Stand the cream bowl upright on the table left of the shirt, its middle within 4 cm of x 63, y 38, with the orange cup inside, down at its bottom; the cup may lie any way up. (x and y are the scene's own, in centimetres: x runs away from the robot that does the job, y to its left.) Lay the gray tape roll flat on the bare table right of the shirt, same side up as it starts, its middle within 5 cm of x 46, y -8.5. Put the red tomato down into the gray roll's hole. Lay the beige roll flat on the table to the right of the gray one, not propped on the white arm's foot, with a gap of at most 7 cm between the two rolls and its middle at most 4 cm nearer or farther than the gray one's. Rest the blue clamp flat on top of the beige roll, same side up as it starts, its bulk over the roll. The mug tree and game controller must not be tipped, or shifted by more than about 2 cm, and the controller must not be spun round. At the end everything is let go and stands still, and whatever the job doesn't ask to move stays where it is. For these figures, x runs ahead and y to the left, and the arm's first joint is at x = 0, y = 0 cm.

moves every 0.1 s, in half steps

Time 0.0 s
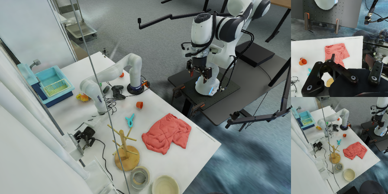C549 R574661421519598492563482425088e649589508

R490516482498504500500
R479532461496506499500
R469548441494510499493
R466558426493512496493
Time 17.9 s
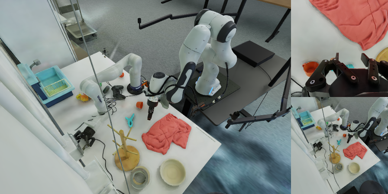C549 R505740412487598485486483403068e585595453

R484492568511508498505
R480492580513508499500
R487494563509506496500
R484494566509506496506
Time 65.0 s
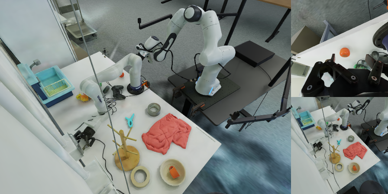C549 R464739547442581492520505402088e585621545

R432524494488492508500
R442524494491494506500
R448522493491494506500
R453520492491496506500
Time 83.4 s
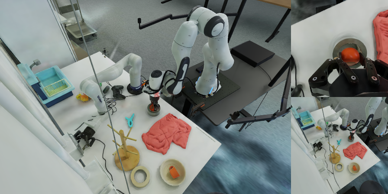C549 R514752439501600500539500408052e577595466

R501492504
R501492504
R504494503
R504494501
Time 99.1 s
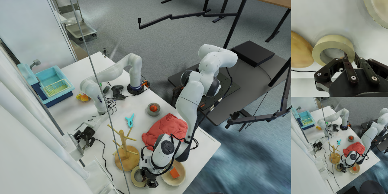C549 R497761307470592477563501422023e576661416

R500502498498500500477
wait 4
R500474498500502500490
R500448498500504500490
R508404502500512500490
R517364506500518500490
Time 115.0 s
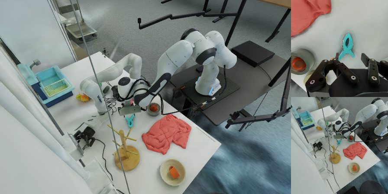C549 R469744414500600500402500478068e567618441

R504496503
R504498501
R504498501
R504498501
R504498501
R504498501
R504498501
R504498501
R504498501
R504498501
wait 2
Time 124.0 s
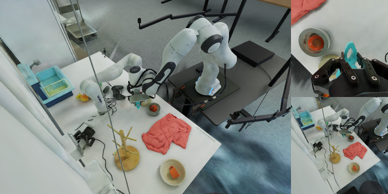C549 R484743441501600501402501481040e574604450

R536488571
R536488573
R538488581
R531488568
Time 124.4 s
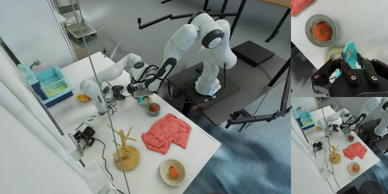C549 R490743452501600501402501481040e576600454

R530500563
R525510556
R522518552
R513516535
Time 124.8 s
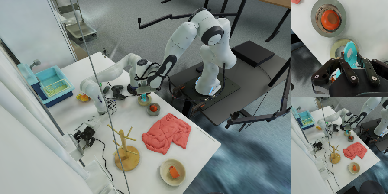C549 R495745461502600502402502480040e576598457

R503520515
R496524499495498503490
R491528494495498503490
R487530495
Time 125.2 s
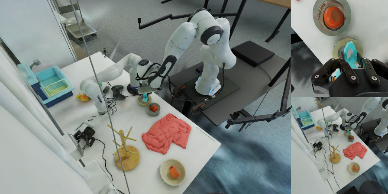C549 R497748462502600500402502480040e575599458

R484528499
R484528501
R482528500
R480530500
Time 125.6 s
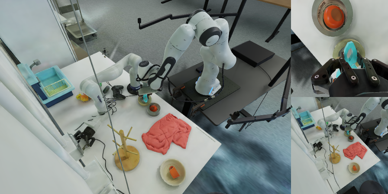C549 R498751462502600500402502480040e574600457

R480530500
R478524499
R478518499
R476514497
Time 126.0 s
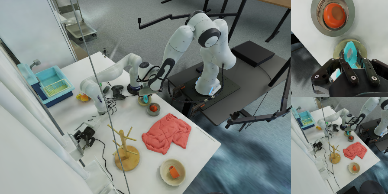C549 R498753462502600500402502480040e573601457

R474510497
R474510497
R474510497
R478510499
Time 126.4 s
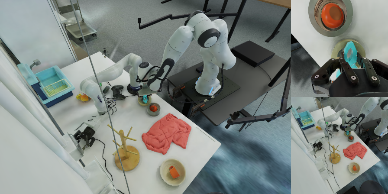C549 R496753462501600500402501480040e572602457

R486508499
R492506500
hold
hold
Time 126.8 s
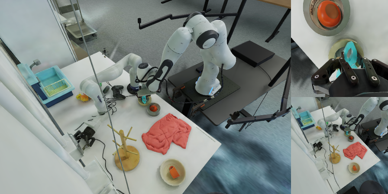C549 R495755462500600500402500479040e571603456

hold
R502496500
R502496500
R502496500
R502496500
R502496500
R502496500
R502496500
R502496500
R502496500
R502496500
R502496500
R502496500
R504498501
R504498501
R504500501
R506500501
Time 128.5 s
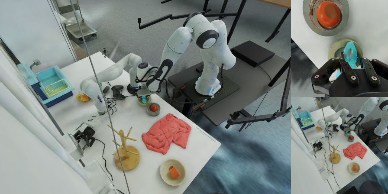C549 R494754462500600500402500479040e571603456

R506500501500500500520
R504500501500500500520
R502500500500500500520
R500500500500500500513
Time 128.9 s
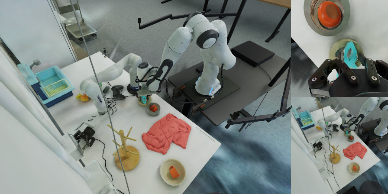C549 R495754462500600499402500479058e571603457

hold
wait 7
R500482500
R500464500
R503432495500500500505
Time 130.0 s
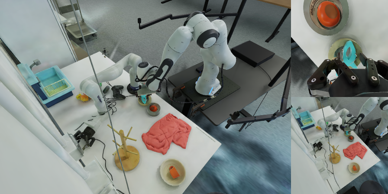C549 R494752462499600499402499479060e572602457

R510406490500498498505
R521388480500500498519
R528382473501502496515
R532396474501502496520
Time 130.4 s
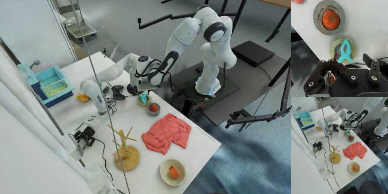C549 R494738460499600499402499478079e580595460

R532414476501502496511
R527446487501502496508
R521472496
R514490503
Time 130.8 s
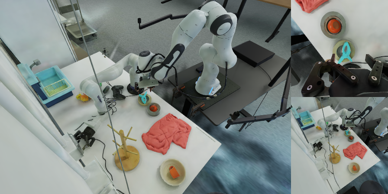C549 R496729457499600497402499478088e587590465

R509498504505502497500
R507500504507502497500
R504498501
hold
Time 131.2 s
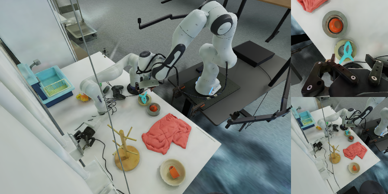C549 R498729458500600500402500478088e588589465

hold
hold
R498498502
hold
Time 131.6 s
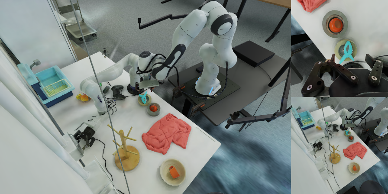C549 R498729458501600500402501479088e588589465

hold
hold
hold
hold
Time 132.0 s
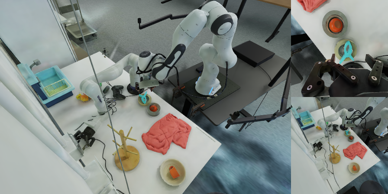C549 R498729458500600500402500479088e588589465

hold
hold
hold
hold
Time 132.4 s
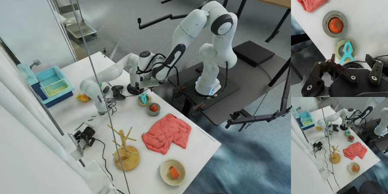C549 R498729458500600500402500479088e588589465

hold
hold
hold
hold
